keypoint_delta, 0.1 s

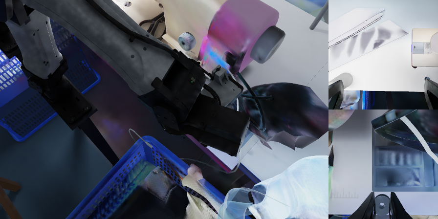R 83 505 229, 37 85 37, 70 1 -72, 19. L -356 262 786, 31 89 33, 73 0 -68, 98. Camera 559, -2 89 45, 100 2 0

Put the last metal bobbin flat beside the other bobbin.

R498499501504501497498500504
